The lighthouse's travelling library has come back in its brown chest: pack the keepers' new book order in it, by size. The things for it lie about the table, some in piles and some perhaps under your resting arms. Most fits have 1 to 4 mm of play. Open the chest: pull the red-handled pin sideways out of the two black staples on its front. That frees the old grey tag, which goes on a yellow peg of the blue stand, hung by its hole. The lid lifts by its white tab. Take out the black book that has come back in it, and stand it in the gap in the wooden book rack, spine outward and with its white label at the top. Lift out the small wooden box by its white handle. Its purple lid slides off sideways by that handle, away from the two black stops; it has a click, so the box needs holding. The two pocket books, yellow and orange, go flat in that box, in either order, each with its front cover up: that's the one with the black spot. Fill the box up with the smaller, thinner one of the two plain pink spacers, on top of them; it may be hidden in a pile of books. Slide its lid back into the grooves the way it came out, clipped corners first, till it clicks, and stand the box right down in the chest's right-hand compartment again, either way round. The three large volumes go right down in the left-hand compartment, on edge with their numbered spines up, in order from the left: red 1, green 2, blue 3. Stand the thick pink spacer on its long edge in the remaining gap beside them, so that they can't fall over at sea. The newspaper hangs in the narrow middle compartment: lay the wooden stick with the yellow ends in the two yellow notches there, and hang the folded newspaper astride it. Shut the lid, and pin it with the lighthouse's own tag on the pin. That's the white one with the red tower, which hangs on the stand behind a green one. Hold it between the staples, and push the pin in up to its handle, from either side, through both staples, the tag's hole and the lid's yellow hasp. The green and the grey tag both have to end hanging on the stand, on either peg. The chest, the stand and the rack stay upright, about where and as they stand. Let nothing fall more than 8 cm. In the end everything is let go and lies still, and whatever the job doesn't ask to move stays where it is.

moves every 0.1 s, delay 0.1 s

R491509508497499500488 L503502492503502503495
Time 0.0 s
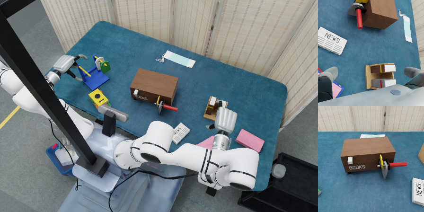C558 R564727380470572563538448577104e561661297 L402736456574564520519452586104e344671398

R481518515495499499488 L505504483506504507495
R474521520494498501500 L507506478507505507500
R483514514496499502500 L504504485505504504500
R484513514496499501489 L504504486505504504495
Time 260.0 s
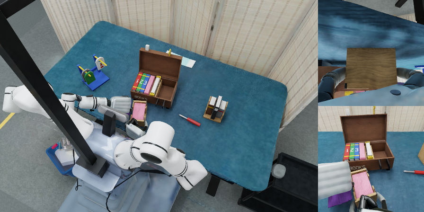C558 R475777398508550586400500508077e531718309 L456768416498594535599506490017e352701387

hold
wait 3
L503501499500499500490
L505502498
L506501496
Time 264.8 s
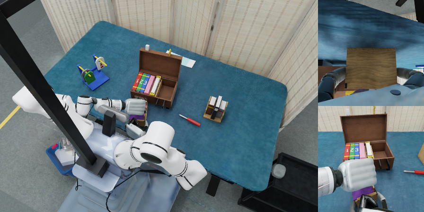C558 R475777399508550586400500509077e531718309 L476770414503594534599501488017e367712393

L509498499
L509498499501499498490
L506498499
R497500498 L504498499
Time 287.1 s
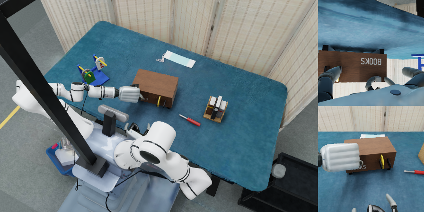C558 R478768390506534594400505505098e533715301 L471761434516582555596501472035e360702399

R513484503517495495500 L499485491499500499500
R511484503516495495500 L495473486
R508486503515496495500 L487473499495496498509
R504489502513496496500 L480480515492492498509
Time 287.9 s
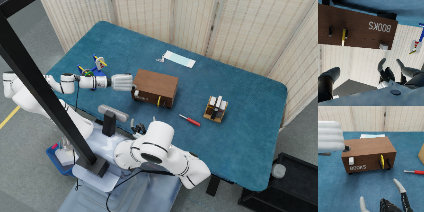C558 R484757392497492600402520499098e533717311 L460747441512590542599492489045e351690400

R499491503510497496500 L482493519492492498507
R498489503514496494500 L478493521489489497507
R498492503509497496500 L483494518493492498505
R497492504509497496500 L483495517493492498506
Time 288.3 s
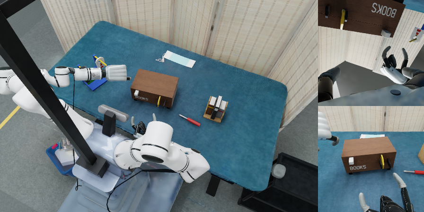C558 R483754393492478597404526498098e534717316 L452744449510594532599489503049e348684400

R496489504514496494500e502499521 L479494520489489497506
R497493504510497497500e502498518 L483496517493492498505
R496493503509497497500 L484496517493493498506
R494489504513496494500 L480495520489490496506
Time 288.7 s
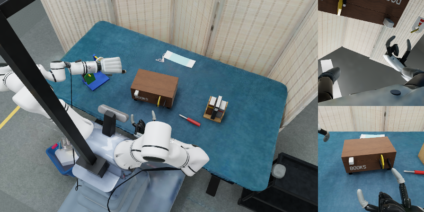C558 R482750395486462592406534499098e534717322 L446743455511597520597486517053e347679400

R496492504509497496500 L484496518494492499505
R495492503510497496500 L486495515493493498506
R492489503514497494500 L482494519489490496506
R494492503509498496500 L484497517494492499500
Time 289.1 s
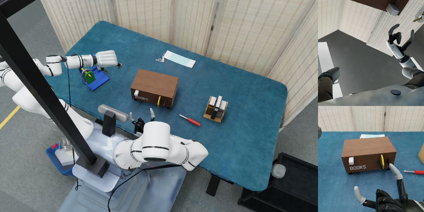C558 R480746396479448583409541502098e534716327 L437741464512599508593486534057e346673402

R494492503509497496500 L485498516493493499506
R491489503514496493500 L482496520489490497506
R494492503510498496500 L484497517494493499505e502490504
R492492501510498496500 L485498515493493498507e503491504
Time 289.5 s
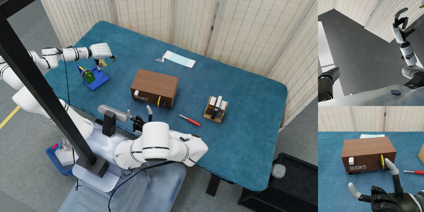C558 R478742397472438574412546505098e534715330 L430740470514599498588489547060e347666405

R488488501514497494500 L480498521490490497507
R492491502510498496500 L483499518494492499505
R491491501510498495500 L486501516494493499508
R486488499514498493500 L482503519489490497508
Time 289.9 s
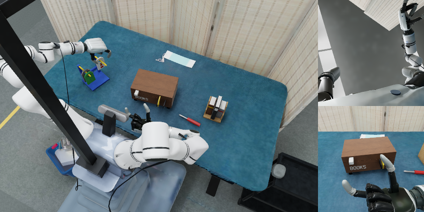C558 R474739397465430562415552510098e535714332 L425740477519597487581492558066e350662408

R490490500510499496500 L484501517493493499506
R490492499509499496500e507495501 L487507515494494499509
R485489497512498494500e509494501 L487513518491492498509
R486490498510498496500 L485513518492492499506
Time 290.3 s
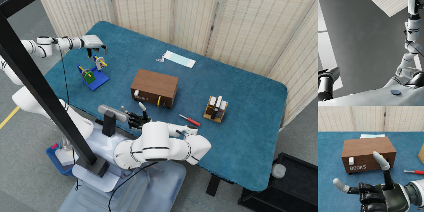C558 R468734397458423548419555518098e538713331 L417743485524595478572498570073e354659412

R486490498510498496500 L495506506497498500500
R484490497511498495500 L502502499
R485488497511499495500 L503500498
R492495499506500497500 L503500498
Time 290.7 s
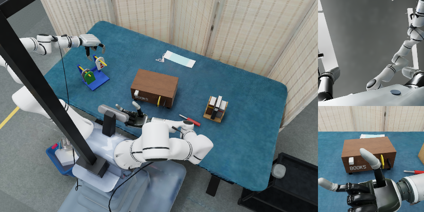C558 R462729395452420535422557524098e539712331 L415744487524594477570500572073e356659414

R495496499505500498500 L503500498
R493496499505499497500 L503500498
R493494499505499498500 L502500499
R494495499505500498500
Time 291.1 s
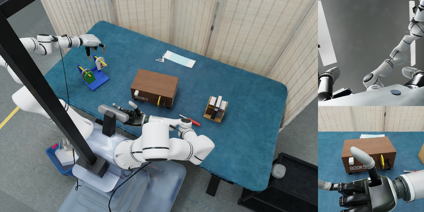C558 R460728395449419530423558527098e540711330 L416744487524594476570500571073e356659414

R494496499505500498500
R494496500504500498500e505495504
R494496500504499498500e505494505
R496497499503499499500
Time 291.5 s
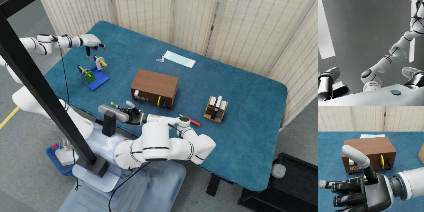C558 R457726395447419524425558530098e541710331 L416744487524594476571500571074e357659414

hold
hold
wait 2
L502506498
L503511496
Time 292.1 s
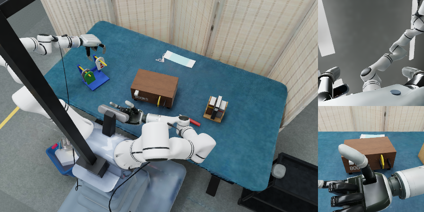C558 R457726394447419523425558531098e541710331 L416745487524594476571500571074e357659414

L503512495499501500500
L503511496
L502509497
L502508497
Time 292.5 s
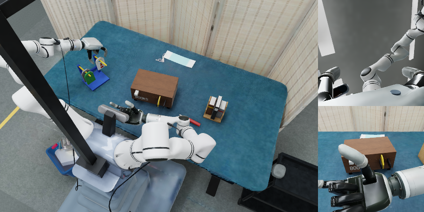C558 R457726394447419523425558531098e541710331 L417750485524594475572500570074e357662415

L501505498
L501504498
Re503496503 L500502500500500500460
Re503496503 L499501500500500500460
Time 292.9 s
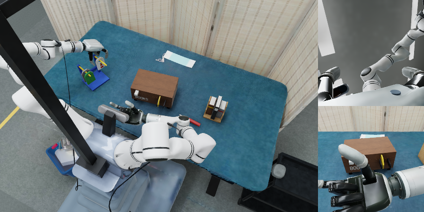C558 R457725394447418523425558532098e542710332 L418751484524594475572500570058e357664414

L499500500501500500460
L500500500500500500460
L500500500500500499460
L499500500500500500460
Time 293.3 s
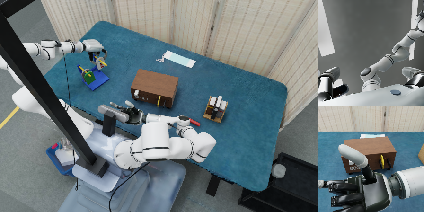C558 R457726394447419523425558531098e542709332 L418751484524594475572500570053e356664414

R500500500500500500482 L508495492
R500500500500500500482 L516490484500498500490
R500500500500500500473 L523490478
R500500500500500500481 L522494478
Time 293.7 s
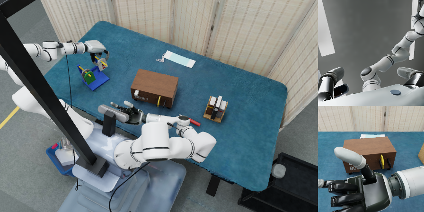C558 R457726394447419523425558531073e542709332 L423749479524594476571500571053e354664412

R500500500500500500475 L524496477
R500500500500500500482 L525497476
R500500500500500500475 L523493477495501498490
R500500500500500500481 L521490479490502496490
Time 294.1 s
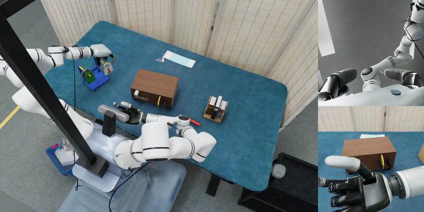C558 R457726394447419523425558531032e542709332 L433747469525593472571502571053e354663411

R500500500500500500494 L514487487486503495490
L509487491483503493490
Re503496503 L502486496483503495490
Re503496503 L502486492483504496490
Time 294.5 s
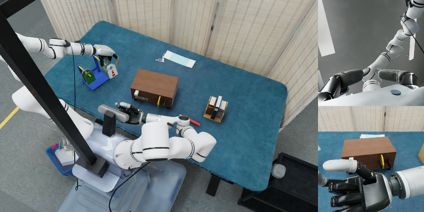C558 R457725394447418523425558531023e542709332 L438742463533580450573512567053e363651418

L503486488483504498490e528483512
L502487485482504500490
L501487482482505501490
L502487479482504502490
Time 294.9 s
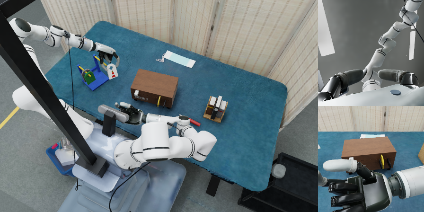C558 R457726394447419523425558531023e543708333 L440736458533562429576528559053e375644422

L502487475481503503490
L503487473481503504490
L503487471482504505490
L504486470482505505490
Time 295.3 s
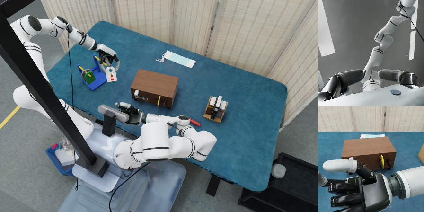C558 R457726394447419523425558531023e543708333 L441730447528542413575547547053e383643425

L506486469483505505490
L507487468483505506490
L505491478489504504490
L505492478491505504490
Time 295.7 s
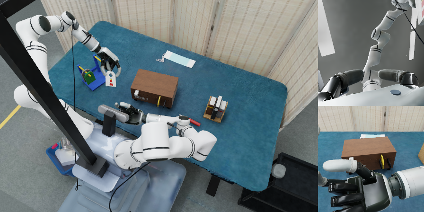C558 R457726394447419523425558531023e543708333 L444725435520523405573561530053e391643426

L508489472489505506490
L509489472490506505490
L510490473491506506490
L511490470490507507490
